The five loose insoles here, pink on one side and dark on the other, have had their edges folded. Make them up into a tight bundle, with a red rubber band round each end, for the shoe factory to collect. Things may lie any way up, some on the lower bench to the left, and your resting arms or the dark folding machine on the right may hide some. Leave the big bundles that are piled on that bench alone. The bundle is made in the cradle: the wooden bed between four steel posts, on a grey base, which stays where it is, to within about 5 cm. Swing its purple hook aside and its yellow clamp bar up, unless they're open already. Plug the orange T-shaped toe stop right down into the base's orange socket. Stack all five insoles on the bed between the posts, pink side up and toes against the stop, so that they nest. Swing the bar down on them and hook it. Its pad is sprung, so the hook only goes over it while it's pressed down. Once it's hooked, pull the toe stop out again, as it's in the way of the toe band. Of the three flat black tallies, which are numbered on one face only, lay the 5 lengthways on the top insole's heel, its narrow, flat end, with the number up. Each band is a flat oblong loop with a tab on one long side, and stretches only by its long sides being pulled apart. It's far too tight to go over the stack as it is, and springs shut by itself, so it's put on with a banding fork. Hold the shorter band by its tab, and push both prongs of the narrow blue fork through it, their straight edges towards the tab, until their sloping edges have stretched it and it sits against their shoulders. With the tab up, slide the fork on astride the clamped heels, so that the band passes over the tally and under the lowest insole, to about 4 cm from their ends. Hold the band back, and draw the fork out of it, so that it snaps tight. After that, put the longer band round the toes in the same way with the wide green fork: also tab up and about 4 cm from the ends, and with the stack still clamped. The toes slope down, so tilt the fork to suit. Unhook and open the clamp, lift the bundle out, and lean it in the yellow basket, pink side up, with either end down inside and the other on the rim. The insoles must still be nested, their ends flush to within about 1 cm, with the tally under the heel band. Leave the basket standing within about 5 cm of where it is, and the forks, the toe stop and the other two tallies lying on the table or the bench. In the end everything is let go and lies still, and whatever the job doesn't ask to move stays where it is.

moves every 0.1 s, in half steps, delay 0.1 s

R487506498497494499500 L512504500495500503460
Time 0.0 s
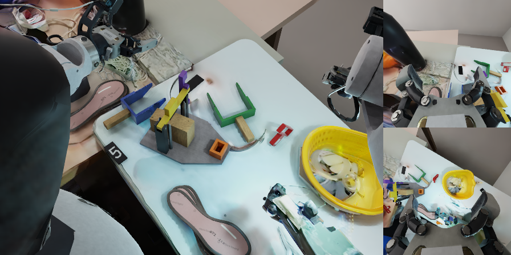C558 R576653370521581555591504459127e564608257 L470674434560524576578503438126e379695341

R475512494496490498500 L523506500491500508460
R456522490493484497500 L545508500484500512460
R445526487492478498500 L558510499481502514465
R427536482488470496500 L575510500477502519477
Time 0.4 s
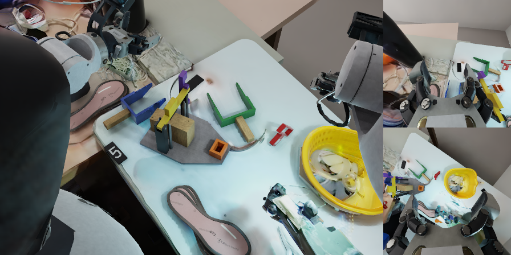C558 R569656369517582554594502467127e564608257 L475677434558536574578503438077e385694347

R415542477487464494500 L583514500472502522489
R403552469482456494460 L582510499475502520500
R399558462482452494460 L569508502478500518500
R399564455481450493460 L552506501483500515500
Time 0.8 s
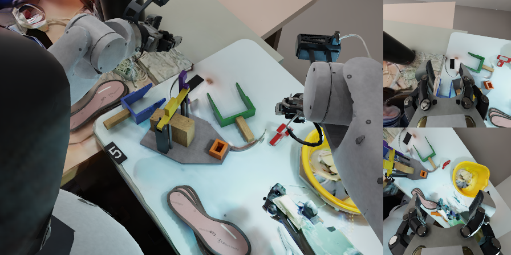C558 R552664364506587549600496494106e564608257 L489681434551557564577502437060e400687358

R399568447479448492460 L540502501487502510500
R405570441477446493460 L522502501493500504500e510472524
R409572437477444493469 L509500499e493480519
R420574427476442491485 L498498504
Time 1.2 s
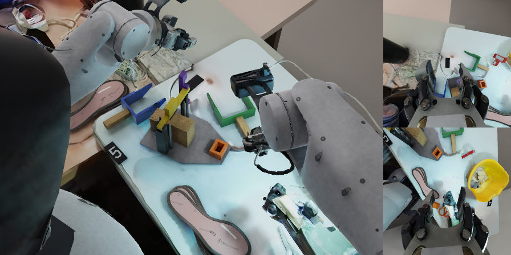C558 R532677354495593536595493531049e564608259 L496682433548565559577501436060e407682363

R425574422476440491495
R435574414476440491500
R441576409476442491500
R453576402476442491500 Le485486514
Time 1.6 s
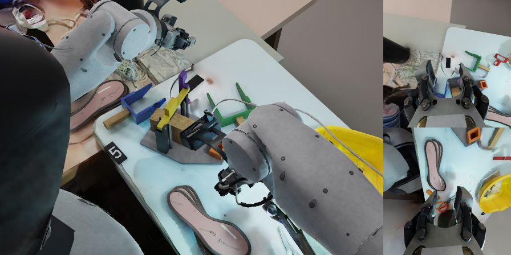C558 R518691338489598517573496568039e564609262 L496682434547565559577502436060e406680364

R460576398476440491500 Le482484516
R473568399477446493500
R480562404480452494500
R491550421483462496500
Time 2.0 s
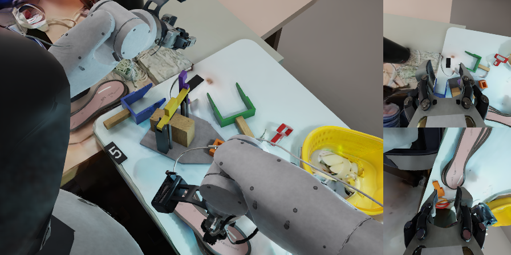C558 R512705319492600499541505591039e564611266 L496682434547565560577502436060e404679366

R493542429486468497500
R497530450491478496500 Le487486513
R496522460492484498500 Le485484514
R499510479496490500500
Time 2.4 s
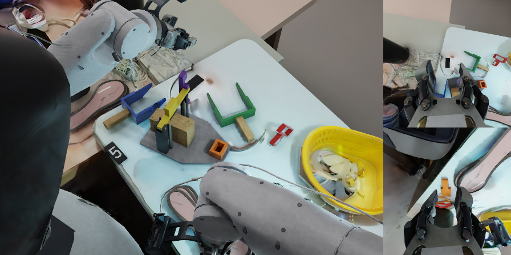C558 R511713307496599489521512597039e565613267 L496682434547565560577502437060e403678367

R498504489
hold
hold
hold
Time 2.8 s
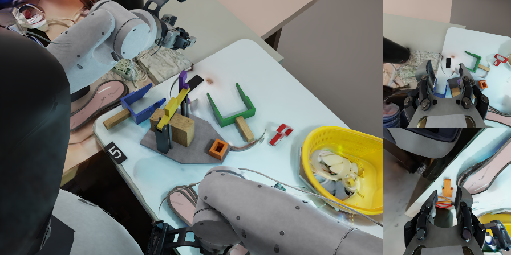C558 R511713306497599488519513597039e565614267 L496682434547565560577502436060e401675369

Le483480515
Le469458529
L498500504e463446535
Le466442533
Le470438531
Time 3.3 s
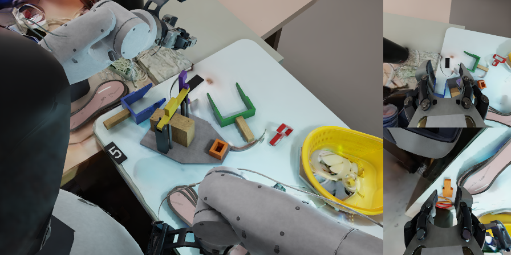C558 R511713305496599488519513597039e565614267 L496682433548565559577500436060e397669373

L497498502e472434527
L497498502e477432524
L497498502e480430522
Le486428518
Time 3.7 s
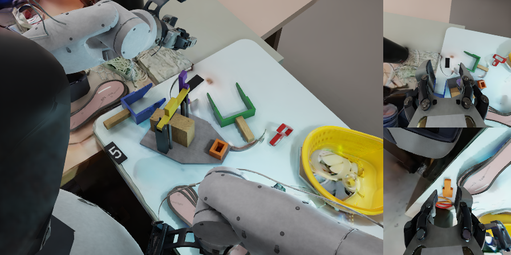C558 R511713305496599488519513597039e565614267 L496682433548565559577500437060e391656378

L498498504e489426516
L498498504e493426511
L498498504e498424508
L496498505e501424506
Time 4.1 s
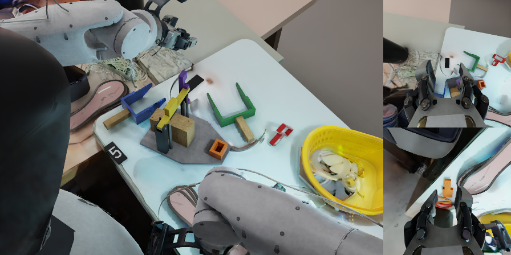C558 R511713305496599488519513597039e565614267 L497682433548565559577500436060e389641381

L496498505e506424501
L496498505e509424499
L495498503e513424494
L498498501e518426491
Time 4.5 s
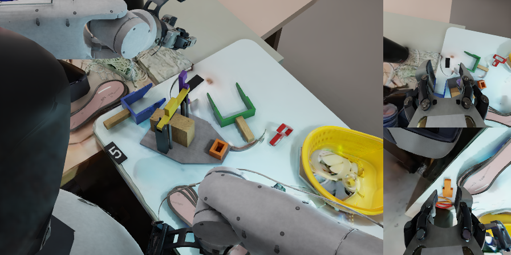C558 R511713305496599488519513597039e565614267 L496682434548565559578500437060e391625381

Le523428488
hold
hold
L503502498
